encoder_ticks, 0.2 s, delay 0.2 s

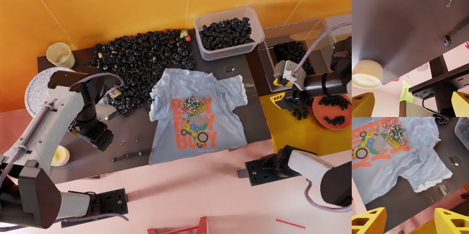R joints -27 70 58 -77 -39 -87, 214 -302 184, 30 55 -78, 87 -49 -1, 46. L joints -20 94 69 -86 -7 21, 198 261 122, -28 24 -93, -66 -75 1, 74. Camera 19 37 834, 26 -6 -96, -20 -98 0
1738,2840,2707,1172,1608,1062,46,1822,3120,2835,1073,1971,2288,74

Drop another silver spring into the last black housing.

1738,2840,2707,1172,1608,1062,46,1870,3079,2868,1068,1971,2360,94
